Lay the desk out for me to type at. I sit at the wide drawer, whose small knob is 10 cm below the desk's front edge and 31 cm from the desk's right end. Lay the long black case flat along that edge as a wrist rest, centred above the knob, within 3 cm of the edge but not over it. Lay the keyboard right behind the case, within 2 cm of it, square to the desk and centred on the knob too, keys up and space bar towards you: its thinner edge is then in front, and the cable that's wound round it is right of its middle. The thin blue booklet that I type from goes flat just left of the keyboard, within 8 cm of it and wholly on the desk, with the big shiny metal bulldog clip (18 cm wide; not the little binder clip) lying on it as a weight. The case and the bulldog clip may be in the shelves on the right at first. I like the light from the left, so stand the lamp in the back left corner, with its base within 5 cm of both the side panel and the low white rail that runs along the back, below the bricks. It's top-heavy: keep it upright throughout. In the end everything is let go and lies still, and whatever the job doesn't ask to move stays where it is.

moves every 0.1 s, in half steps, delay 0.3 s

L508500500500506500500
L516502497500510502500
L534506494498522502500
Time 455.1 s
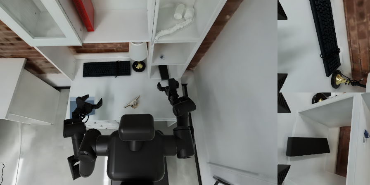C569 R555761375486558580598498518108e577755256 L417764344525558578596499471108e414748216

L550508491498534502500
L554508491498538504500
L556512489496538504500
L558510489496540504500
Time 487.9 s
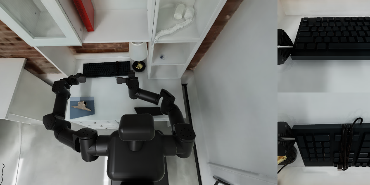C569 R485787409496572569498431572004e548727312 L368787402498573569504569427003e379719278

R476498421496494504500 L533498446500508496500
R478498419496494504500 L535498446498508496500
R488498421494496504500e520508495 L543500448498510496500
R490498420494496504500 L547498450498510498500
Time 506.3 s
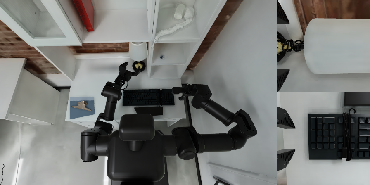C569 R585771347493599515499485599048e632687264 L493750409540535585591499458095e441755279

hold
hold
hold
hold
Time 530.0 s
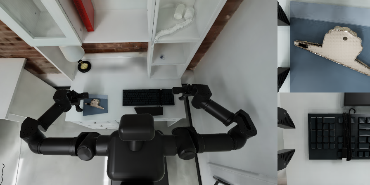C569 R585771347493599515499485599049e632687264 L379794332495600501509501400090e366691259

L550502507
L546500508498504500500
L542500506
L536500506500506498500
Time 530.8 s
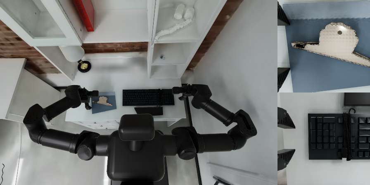C569 R585771347493599515499485599049e632687264 L397794337495600501504501400090e369684273

L506498498
L502494498
L496476498
L492458502
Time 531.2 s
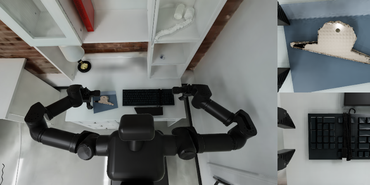C569 R585771347493599515499485599049e632687264 L399794338495600501503501400090e369684274

L492438504
L494424504
L496412506
L498406508
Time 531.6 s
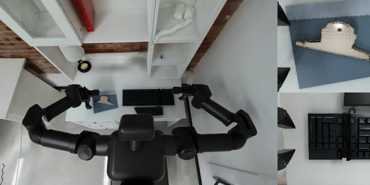C569 R585771347493599515499485599049e632687264 L398789336495600500503500400090e368684271

L501440510
L503476510
L500496502
L500496504
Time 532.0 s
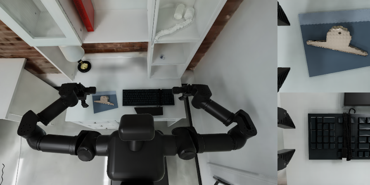C569 R585771347493599515499485599049e632687264 L397773336495600500503500400090e366686264

L500496504
L500496504
L500496504
L500496504
L500496504
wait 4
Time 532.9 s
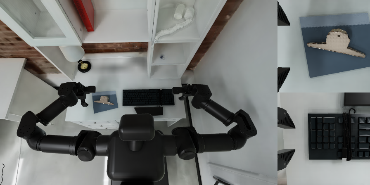C569 R585771347493599515499485599049e632687264 L397772337495600501503501400090e366686263

hold
hold
hold
hold
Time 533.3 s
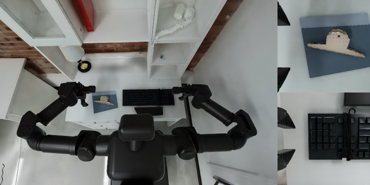C569 R585771347493599515499485599049e632687264 L397771337495600501503501400090e366686263

hold
hold
hold
hold
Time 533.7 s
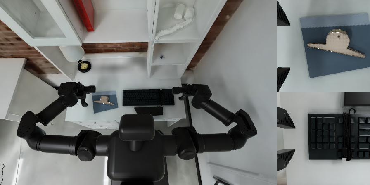C569 R585771347493599515499485599049e632687264 L397771337495600501503501400090e366686263

hold
hold
hold
hold
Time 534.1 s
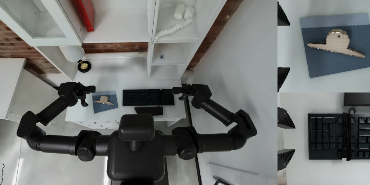C569 R585771347493599515499485599049e632687264 L397771337495600501503501400090e366686263

done
